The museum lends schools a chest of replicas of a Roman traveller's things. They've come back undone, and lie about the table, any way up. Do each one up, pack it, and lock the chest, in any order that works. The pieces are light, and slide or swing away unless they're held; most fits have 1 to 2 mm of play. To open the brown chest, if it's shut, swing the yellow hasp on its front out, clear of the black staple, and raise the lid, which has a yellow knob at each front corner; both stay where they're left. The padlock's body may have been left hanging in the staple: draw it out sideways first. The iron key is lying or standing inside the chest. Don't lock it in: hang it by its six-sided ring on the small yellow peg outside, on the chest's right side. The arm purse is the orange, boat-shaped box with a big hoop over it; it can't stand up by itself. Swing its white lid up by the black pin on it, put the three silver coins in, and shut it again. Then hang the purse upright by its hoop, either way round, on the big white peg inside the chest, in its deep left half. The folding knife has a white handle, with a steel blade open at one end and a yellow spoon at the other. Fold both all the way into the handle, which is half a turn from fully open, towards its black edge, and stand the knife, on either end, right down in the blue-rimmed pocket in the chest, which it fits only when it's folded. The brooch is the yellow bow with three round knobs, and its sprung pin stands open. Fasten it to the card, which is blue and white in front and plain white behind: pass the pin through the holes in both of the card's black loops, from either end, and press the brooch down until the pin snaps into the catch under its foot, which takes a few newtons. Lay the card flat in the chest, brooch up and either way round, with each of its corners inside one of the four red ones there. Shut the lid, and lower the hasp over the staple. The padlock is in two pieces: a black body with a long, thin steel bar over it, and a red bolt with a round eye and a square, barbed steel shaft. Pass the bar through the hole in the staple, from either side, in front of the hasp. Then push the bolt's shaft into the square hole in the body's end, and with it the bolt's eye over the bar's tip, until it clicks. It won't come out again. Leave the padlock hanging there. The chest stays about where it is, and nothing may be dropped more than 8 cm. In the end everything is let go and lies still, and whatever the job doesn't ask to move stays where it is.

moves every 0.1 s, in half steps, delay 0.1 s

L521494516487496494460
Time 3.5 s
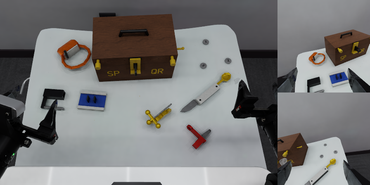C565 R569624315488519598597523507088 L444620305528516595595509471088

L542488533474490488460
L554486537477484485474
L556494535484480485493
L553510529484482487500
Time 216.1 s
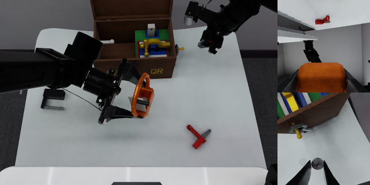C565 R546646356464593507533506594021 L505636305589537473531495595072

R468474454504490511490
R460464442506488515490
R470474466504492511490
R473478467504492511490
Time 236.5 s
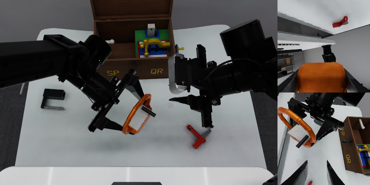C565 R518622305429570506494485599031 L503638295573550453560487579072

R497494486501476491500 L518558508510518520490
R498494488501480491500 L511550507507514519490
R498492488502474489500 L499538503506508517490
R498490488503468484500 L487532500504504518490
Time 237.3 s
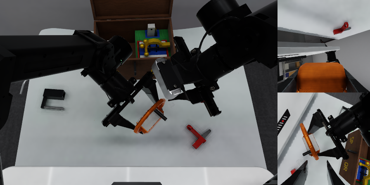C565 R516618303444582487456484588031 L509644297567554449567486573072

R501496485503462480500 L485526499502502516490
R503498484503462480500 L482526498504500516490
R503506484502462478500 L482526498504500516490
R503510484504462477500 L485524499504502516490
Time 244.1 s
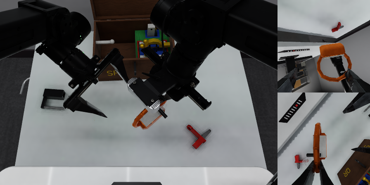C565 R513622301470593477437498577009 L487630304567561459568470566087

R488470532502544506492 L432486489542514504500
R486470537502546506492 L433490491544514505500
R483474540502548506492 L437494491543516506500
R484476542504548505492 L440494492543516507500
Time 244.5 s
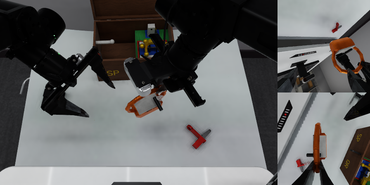C565 R511617306462591486460498592009 L477624302568568472570451552087

R483478547505548502492 L442496494544514509500
R482480549505548502492 L442498494544514509500
R480482550506548504492 L445500495545514511500
R480486550506548504492 L445498497545514513500
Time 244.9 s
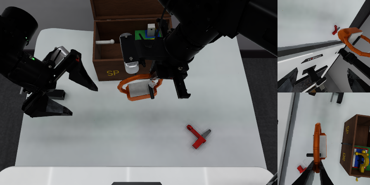C565 R507614312458591498488497599009 L468620300567573486573439532087

R479486553505548502492 L446498499544514516500
R479486553506548504492 L448500498542514516500
R479488553506548504492 L448502498543514518500
R478488555506548504492 L449502500543514518500
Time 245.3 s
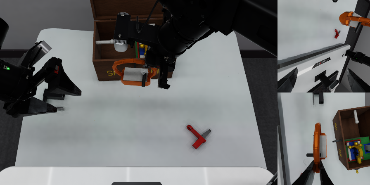C565 R504613319458591509516497599009 L461616299564576502576436509087

R477488558508550504492 L450502504542512521500
R478488557508550504492 L450504504542512523500
R480488554508550505492 L451504505542510523500
R480488556508550505492 L451504505541510525500
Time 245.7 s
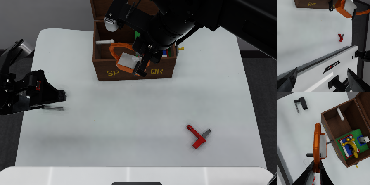C565 R500612327462590520543498590009 L454614298560577519580441487087

R478490557508550505492 L454504508540510528500
R478490557510550505492 L455504510538510529500
R482490556510550505492 L455504512539508530500
R482490556510550505492 L456506514539506530500
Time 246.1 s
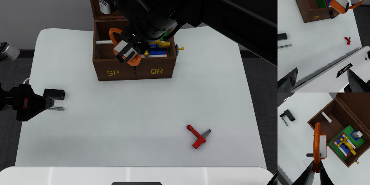C565 R496613334468590530566498575009 L449612298554577535584456468087

R485492557510550505492 L458506520538506533500
R486494554510550503492 L460508523536504534500
R489498551508552504492 L465512532537502536500
R491500550510552503492 L468514540537500536500
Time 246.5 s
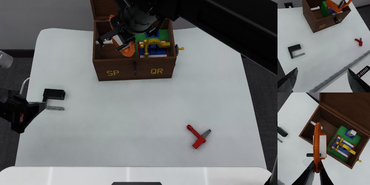C565 R492614342476589539585500553009 L445612300545574550587477456087

R494502547510548503492 L480526556531500531500
R497500544509544501492 L492538571525498527500
R498498535511536500492 L495536566519494523500
R501504536511540500492 L489516545514492516500
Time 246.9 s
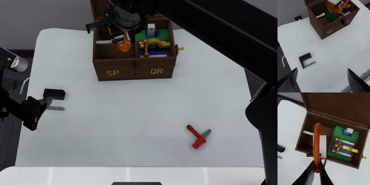C565 R489617348485589543595501531009 L446619308539571559586495450087

R499510539511544500492 L484502525509490512500
R504528535511538500492 L482502515503492509500
R508538527510528498492 L483504513501492508500
R505528524513518500492 L483504511503492508500
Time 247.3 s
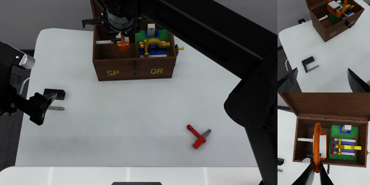C565 R489624351494590543599501512009 L446619310537570561587497450087

R503520525515512501492 L485502510503492508500
R504514522515508499492 L485502510503492508500
R503508520515506499492 L483502513501492508500
R504500522515506501492 L483504513501492508500
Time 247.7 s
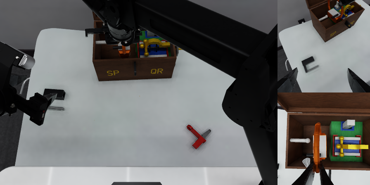C565 R489632351495590543600501509009 L446619310537570561587497450087

R503496520515506499492 L483502511503492508500
R504490522515506499492 L483500511503492508500
R504490522515506499492 L483502513503492508500
R505496519515506499492 L485504512501494508500
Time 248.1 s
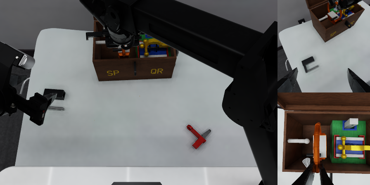C565 R488635351494590544600502509009 L446619310537570561587497450087

R507496519515506499492 L483502513501494508500
R505490519515506499492 L483502511503492508500
R504478522515506499492 L485500510503494508500
R504476522515506499492 L485502510503494508500
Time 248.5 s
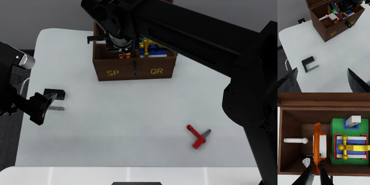C565 R488637351495590544600502509009 L446619310537570561587497450087

R505476519515506499492 L485502510501494508500
R507480519514506497492 L486502509501494508500
R507480519514506497492 L486502509503494508500
R507480519514504497492 L485502510503492508500
R507480519514504497492 L485502510501492508500
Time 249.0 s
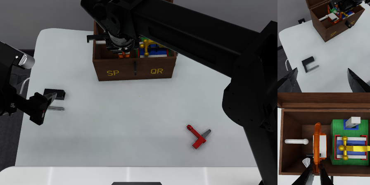C565 R488637352495590544600502509009 L446618310537569562587498450087

R507480519513504500492 L483504511501492508500
R505478519513506500492 L483504511501492508500
R505476519515504499492 L483504511501492508500
R504476518515504499492 L485504510501494508500
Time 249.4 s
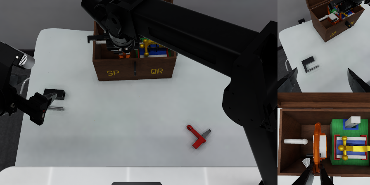C565 R489637352495590544600502509009 L446619310537570561587497450087

R504478518515504499492 L483504511503492508500
R504476518513504500492 L485502510503492508500
R502474518513504500492 L485502512503494508500
R502474518515504499492 L483502513501492508500
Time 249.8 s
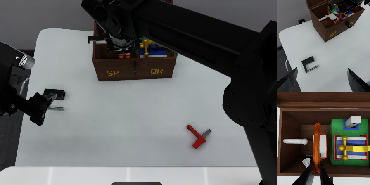C565 R489637352495590544600502509009 L446619310537570561587497450087

R504476518513504500492 L483502513501492508500
R504476518512504498492 L483502511503492508500
R504476518512504498492 L483500511503492508500
R504478518512504498492 L483502511503494508500
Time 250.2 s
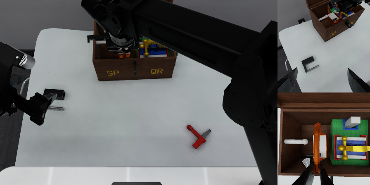C565 R488637352494589544600502509009 L446619310537570561587497450087

R506482517512504498492 L485504512501494508500
R506482517512504498492 L487502511501494508500
R504482518512504498492 L485502510503494508500
R504482518512504498492 L483500511503492508500
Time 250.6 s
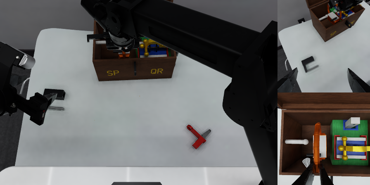C565 R488637352494589544600502509009 L446619310537570561587497450087

R504482518512504498492 L485500510503492508500
R504482518512504498492 L485502512501494508500
R506482517512504498492 L483504511501492508500
R505484513510504498492 L485502510503492508500
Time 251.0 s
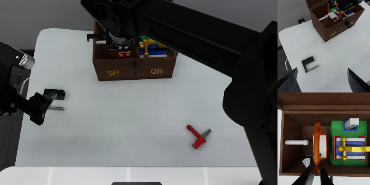C565 R489636353496589546600501508009 L446619310537570561587497450087

R502488510508502499492 L485500510503492508500
R501490508506502500492 L483504511501492508500
R501490508506502500492 L483504511501492508500
R502490506506502500492 L483504511501492508500
R502490506506502500492 L483504511501494508500
R502490506506502500492 L483504511501494508500
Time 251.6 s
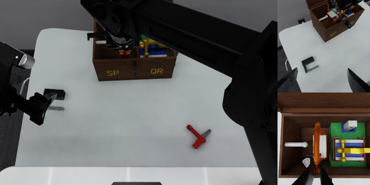C565 R489636353496588547600501508009 L446619310537570561587497450087

R500488506506502500492 L485502510503494508500
R500488506506502500492 L486502509503494508500
R502488506506502500492 L486502509503494508500
R502488506 L485504510501494508500
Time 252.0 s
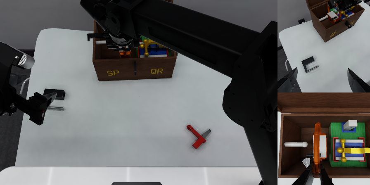C565 R489636353496588547600501508009 L446619310537569562587497450087

R503488508506502500492 L485504510501492508500
R503488508506502500492 L485504510501492508500
R503488508 L485502510501492508500
R503488508 L483502511503492508500
R502488506 L483502511503492508500
R501490504 L485502510501494508500
R499494503 L485504512501494508500
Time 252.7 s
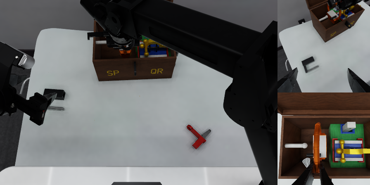C565 R489635354496587549600500507009 L446619310537570561587497450087

L485504510501494508500
R501496502 L485502510503492508500
L485502510503494508500
L483502511503492508500
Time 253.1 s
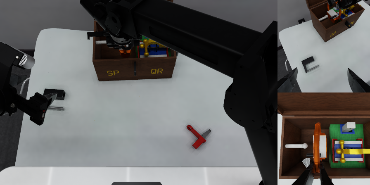C565 R489635354496587549600500507009 L446619310537570561587497450087

L485502510501494508500
L485504512501494508500
L485504510501494508500
L485502510503494508500
L485500510503494508500
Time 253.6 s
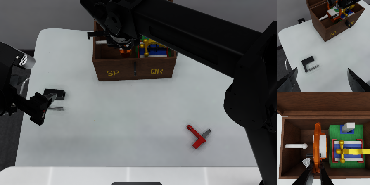C565 R489635354496587549600500507009 L446619310537570561587497450087

L485502510503494508500
L485502510503494508500
L485502512503494508500
L486502509501494508500
L487502511501494508500
R498520501 L485502510501494508500
R498542501 L485502510503492508500
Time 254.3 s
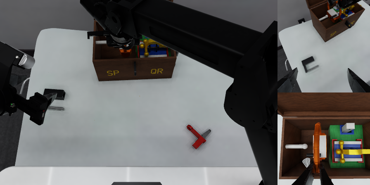C565 R489635354496587550600500507009 L446619310537570561587497451087

R498556501499500503492 L485502510503492508500
R498558501 L483502511503492508500
R485546501 L483504511501494508500
R472534500 L485504512501494508500
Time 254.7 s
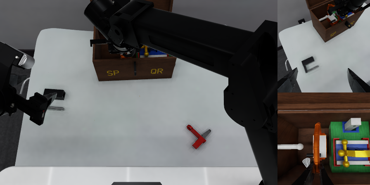C565 R489643354496586550600501507009 L446619310537570561587497451087

R460520496 L485504510501494508500
R457510494 L485502510503494508500
R473508495 L485502510503494508500
R483512495 L485502510503494508500
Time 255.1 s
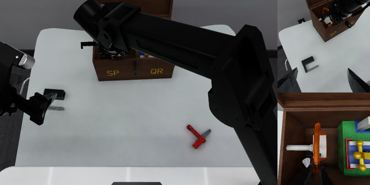C565 R481644354493586550600503508009 L446619310537570561587497450087

R486514497 L485502510503494508500
R483512495 L487502511501494508500
R485512493 L487502511501494508500
R490512495 L485502510503492508500
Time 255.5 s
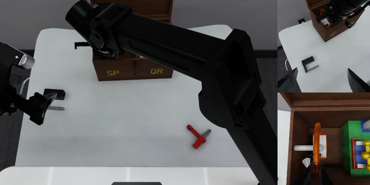C565 R478645353494586550600503507009 L446619310537570561587497450087

R495516498 L483500511503492509500
R495522498 L483502511503492509500
R495522498 L483504511501494508500
R497518497 L485504512501494508500
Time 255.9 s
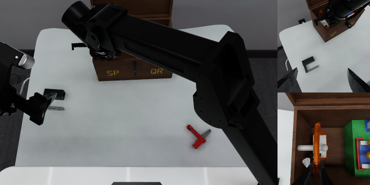C565 R476646353495586550600502507009 L446619310537570562587497451087

R501512497 L486504509501494508500
R502510499 L485502510503494508500
R502510499 L485500510503492508500
R502510499 L485502510503494508500
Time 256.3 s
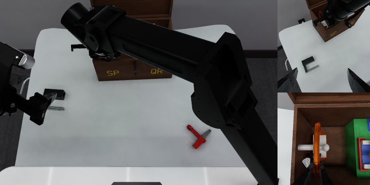C565 R476647353495586550600502507009 L446619310537570561587497451087

R501510497 L485502510501492508500
R502510499 L485504510501494508500
R502508499 L483504511501492508500
R501506497 L485502510501492508500
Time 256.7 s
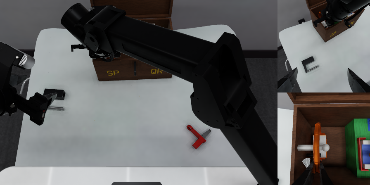C565 R476647353495587550600502507009 L446619310537569562587497451087

R503506497 L485502510501492508500
R503508497 L483502511503492508500
R504506499 L483502511503494508500
R502506499 L485502510501494508500
R501506497 L485504510501494508500
R504506499 L485502510501494508500
R504506499 L485502510503494508500
R502506499 L485502510503494508500
R501506497 L486502509503494508500
R504506499 L485504510501494508500
